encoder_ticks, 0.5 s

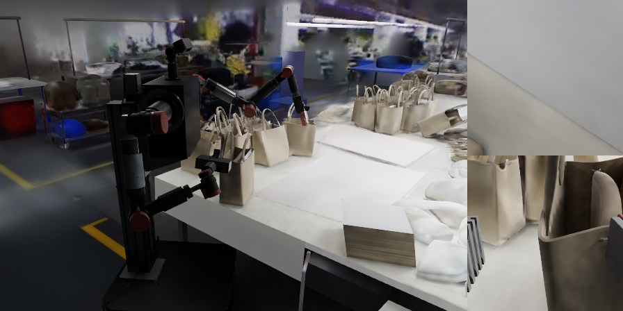R joints 96 -78 -116 -107 85 64 -60, 182 21 270, 3 99 -16, 99 -5 -11, 49. L joints -149 -78 102 -76 -20 113 -9, 595 468 339, 32 -2 -95, -2 -100 2, 70. Camera 397 -1435 821, -9 93 -34, 99 10 0
3140,1163,728,827,3011,2774,1368,49,356,1163,3211,1185,1820,3336,1944,70

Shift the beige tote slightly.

3192,1039,660,969,2954,2741,1352,44,356,1163,3211,1185,1820,3336,1944,70
